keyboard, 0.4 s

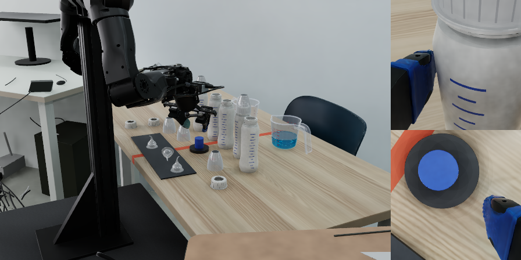R 1 425 1198, 25 85 46, 87 1 -50, 49. L -51 393 1469, 98 10 18, 17 3 -98, 47. Camera 508, 0 34 94, 100 0 0

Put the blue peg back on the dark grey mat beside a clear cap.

R> f1 s1 x1 L> d6 f15 w2 x19
